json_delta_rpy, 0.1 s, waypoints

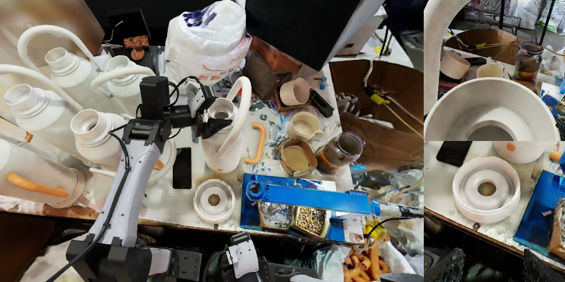R 82 -21 193, 65 29 -71, 40 -92 0, 47. L 407 42 333, 37 -89 -26, -92 -39 3, 71. Camera 102 11 781, 43 10 -90, 12 -99 -6

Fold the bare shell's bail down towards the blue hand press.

{"right": {"position": {"x": -0.1, "y": 0.1, "z": -0.6}, "rotation": {"roll": -0.1, "pitch": -0.1, "yaw": -0.3}, "grip": 0.51}, "left": {"position": {"x": -0.5, "y": 0.6, "z": 43.7}, "rotation": {"roll": 0.0, "pitch": 0.2, "yaw": -0.3}, "grip": 0.33}}
